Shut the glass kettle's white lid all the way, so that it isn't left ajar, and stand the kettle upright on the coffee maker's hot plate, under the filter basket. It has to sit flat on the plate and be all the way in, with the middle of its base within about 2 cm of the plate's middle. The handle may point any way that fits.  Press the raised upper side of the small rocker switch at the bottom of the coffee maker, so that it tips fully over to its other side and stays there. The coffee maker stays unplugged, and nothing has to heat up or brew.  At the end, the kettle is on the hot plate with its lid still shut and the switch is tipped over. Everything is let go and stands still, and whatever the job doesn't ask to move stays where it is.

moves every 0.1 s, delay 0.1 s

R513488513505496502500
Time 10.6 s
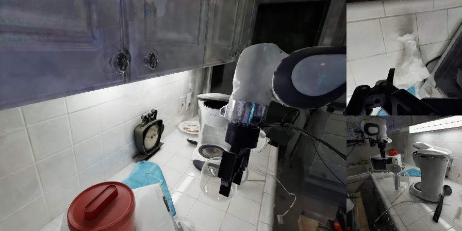C521 R540584338487596475440472425088e659495315

R526476527511493504500
R538464539516490505500
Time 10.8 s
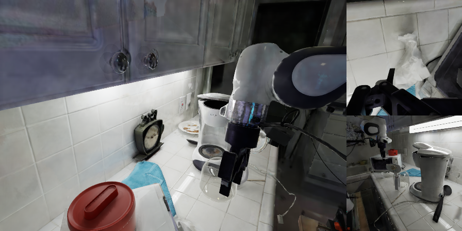C521 R540584339487596477442474423088e660495315

R548455545518489506500
R554454546518488507500
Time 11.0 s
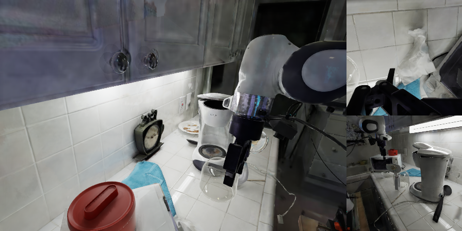C521 R544579345486598484446479419088e664496313

R557458546518487507500
R559465547516487508500
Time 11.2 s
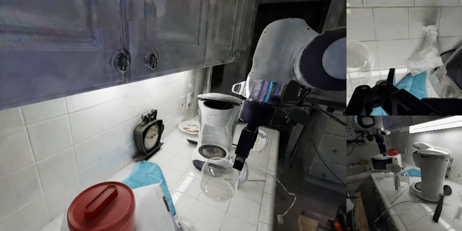C521 R550571352483598492451485414088e671498310

R559471548515486508500
R559478549513486509500
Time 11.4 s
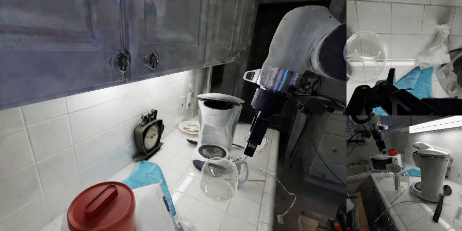C521 R559564361479598501458492409088e680502306

R559483550511485510500
R559490550509485510500
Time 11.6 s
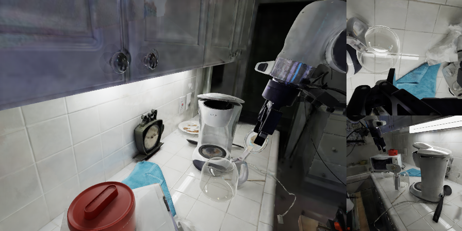C521 R565561367476597504463495407088e685505304

R557494550507484511500
R555499551506484512500
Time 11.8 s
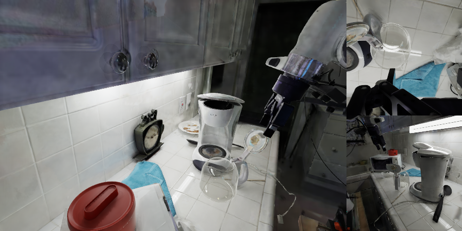C521 R573559375471595506470497405088e691509303

R553501551505483512500
R547503547504485512500
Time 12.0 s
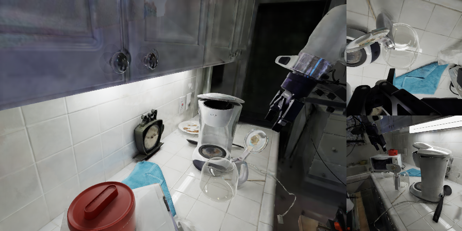C521 R582558382465594505477497403088e696513302

R540502542504486511500
R530502532504489509500
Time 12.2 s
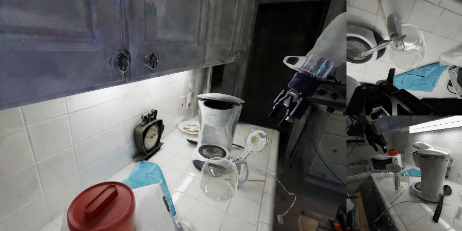C521 R591559391458591503486497401088e700517303

R522500525504491507500
R512498516504494504500
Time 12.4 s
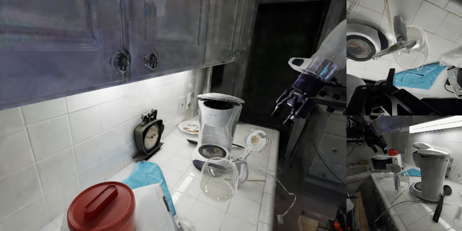C521 R594560394456590502490497401088e702518303

R506498509503496502500
R502498505503498501500
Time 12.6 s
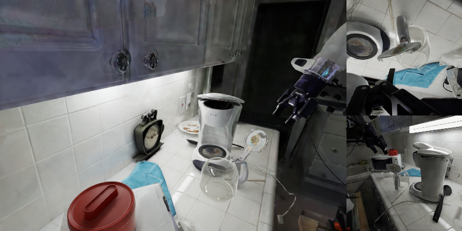C521 R596560396454589501492498400088e703519304

R501498504503499501500
R501498504
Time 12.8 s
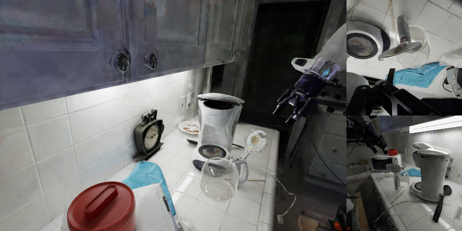C521 R596559396454589501493498400088e703519304

R501498504
R500498503
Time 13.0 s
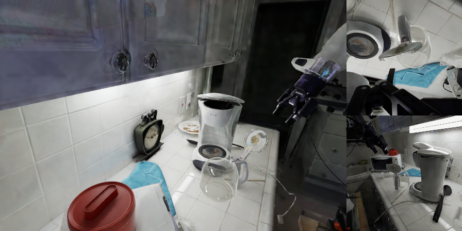C521 R596559396454589502493499400088e703519304

hold
hold
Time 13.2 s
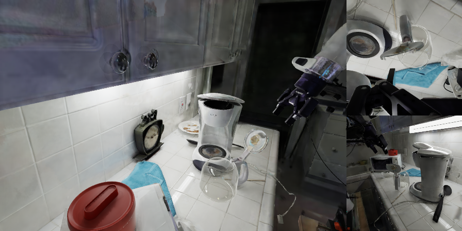C521 R597559397454589503493500400088e703519303

hold
hold
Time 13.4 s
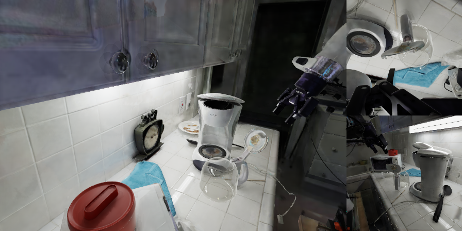C521 R597559397453588504493501400088e703519303

R500502499
R499502499
R499502499
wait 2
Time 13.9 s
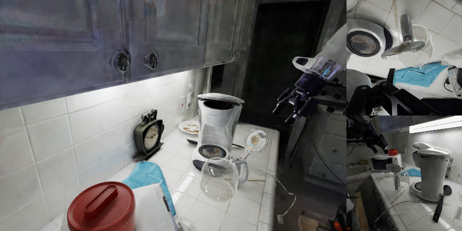C521 R596559397453588503493500400088e703520304

hold
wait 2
R502512506500498500475
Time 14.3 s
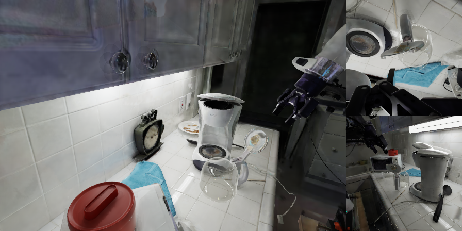C521 R596559397453588503494500400088e703520304

R503524512500496501475
R504535517499494501460
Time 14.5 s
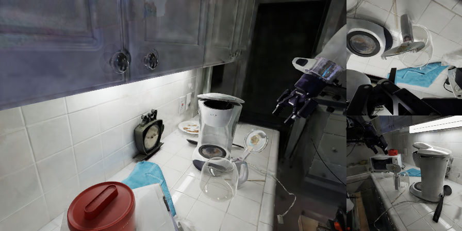C521 R597560398453588503494501400080e704520304

R503541520499494502463
R501542521499493501460
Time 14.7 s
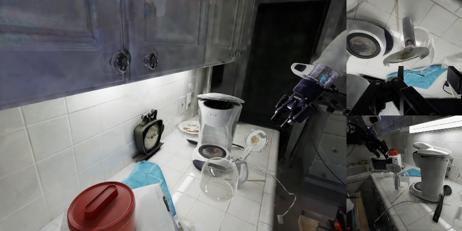C521 R598565400451587502497500400061e705520306

R500542521500493501460
R487536515500494500460
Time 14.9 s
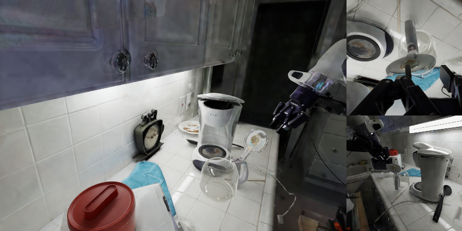C521 R598572403450586500501500400042e705520308

R475531510500494500462
R463520502500495500471
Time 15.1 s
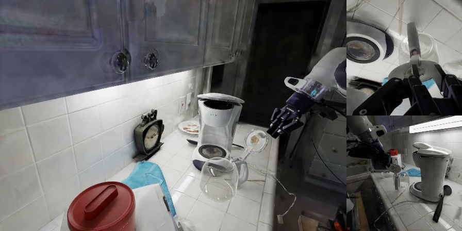C521 R596577404448586498504500400024e705519312

R456513497500496500481
R468507498500498500490
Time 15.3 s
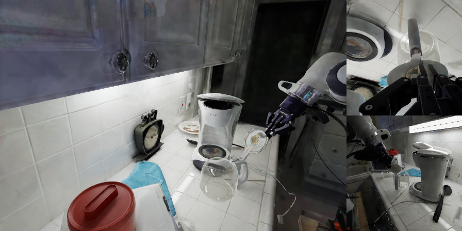C521 R591580404448585497507501400005e704518316

R467504496
R464502495498501500500
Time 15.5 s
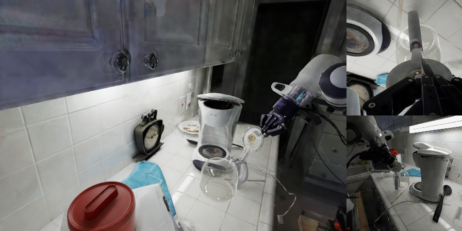C521 R585581403448585496510502401000e702516320

R471501495
R466501493497501500500
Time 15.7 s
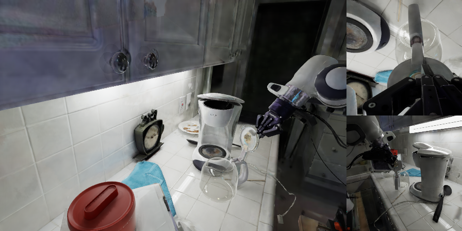C521 R580582402447585496511502401000e700514322

R462502493498500500500
R470501496
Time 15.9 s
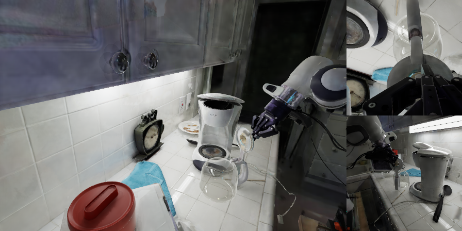C521 R576582401446584495512502401000e699513325

R467503496498500500500
R464504496498500500500
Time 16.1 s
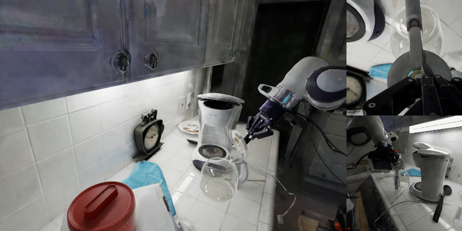C521 R571582399446584494513502401000e697512327

R484511503497499502523
R505519510497497503523
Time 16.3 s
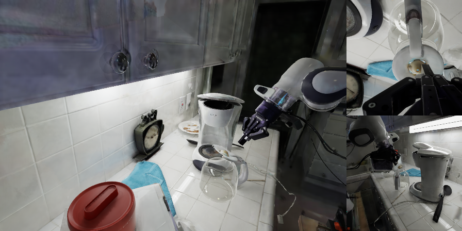C521 R566583398445583494515502401002e695510330

R516518514497497503519
R526518515497496504530
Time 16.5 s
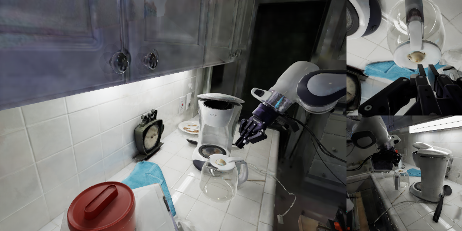C521 R566586399445583492516501401017e694510332

R527516512498495505521
R527516509498495505519
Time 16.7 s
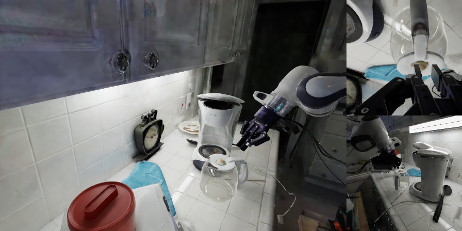C521 R570590402444582490518501402026e695511332

R521510505498496504512
R519508503498497503522
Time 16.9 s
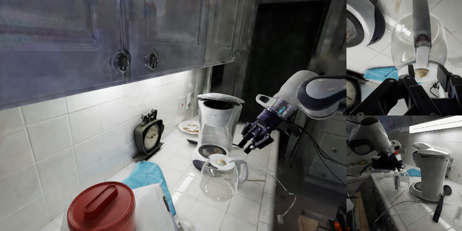C521 R573592403442581489520501402041e697513333

R518506503499497502520
R519507503499497501519
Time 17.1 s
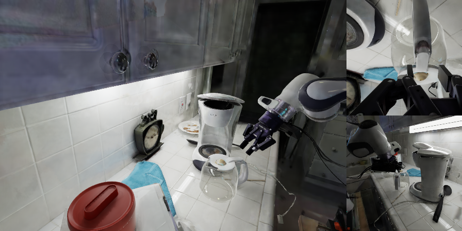C521 R575594404441579487521501402046e698514333

R519506504499497501511
R519505503
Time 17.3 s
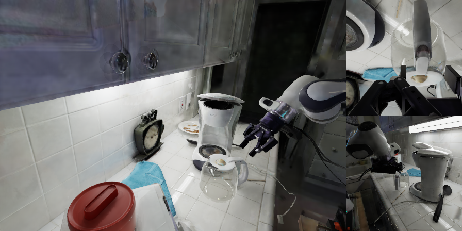C521 R576595404440579487523501403060e699515333

R518504503499498501500
R517504503
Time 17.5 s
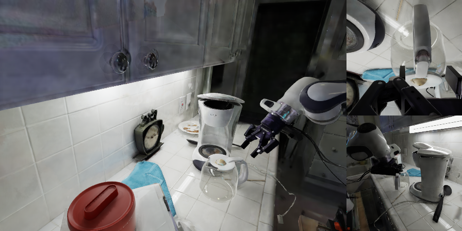C521 R578596404439578486523501403061e700515333

R517504503499498500500
R516503502
